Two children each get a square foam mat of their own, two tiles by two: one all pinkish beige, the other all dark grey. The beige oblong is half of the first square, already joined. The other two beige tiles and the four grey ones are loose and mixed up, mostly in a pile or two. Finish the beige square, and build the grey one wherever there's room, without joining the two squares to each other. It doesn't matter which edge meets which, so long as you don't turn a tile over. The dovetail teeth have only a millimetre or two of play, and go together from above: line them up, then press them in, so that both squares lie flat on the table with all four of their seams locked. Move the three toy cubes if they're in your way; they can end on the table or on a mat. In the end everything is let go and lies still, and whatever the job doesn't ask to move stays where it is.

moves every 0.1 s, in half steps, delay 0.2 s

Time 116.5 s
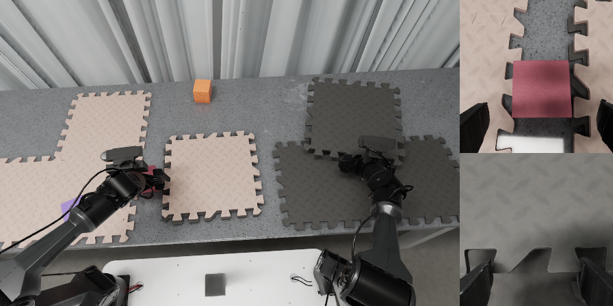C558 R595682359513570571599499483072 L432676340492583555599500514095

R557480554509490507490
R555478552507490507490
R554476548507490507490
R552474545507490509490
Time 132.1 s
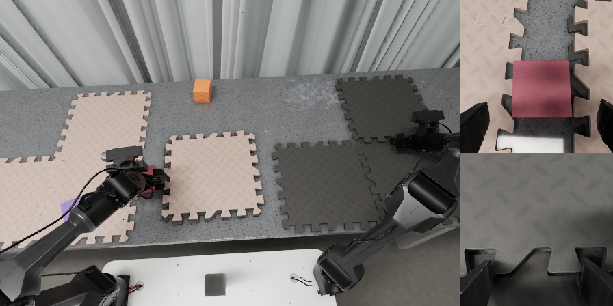C558 R641693383497579561600500505072 L432676340492583555599500514096

R502500500500500500517
R500500498500498500512
R494502497
R492502497
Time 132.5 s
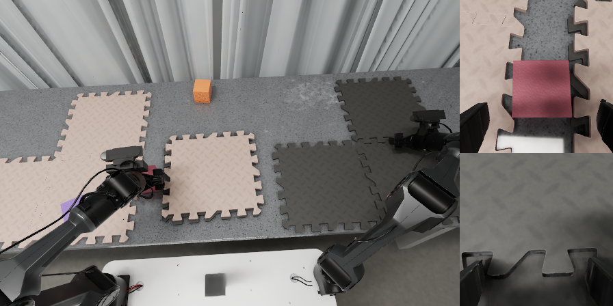C558 R642693383499579562600499504087 L432676340492583555599500514096

R492502497
R494500497
R496500498
R496500498
R496500500
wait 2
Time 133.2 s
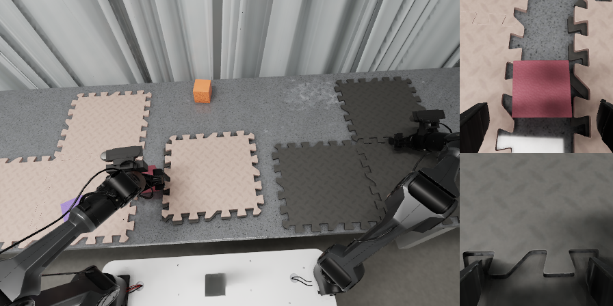C558 R641693383498579561600499505087 L432676340492583555599500514096

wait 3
L499514506
L497526512
L496546522
L497560532502502502500
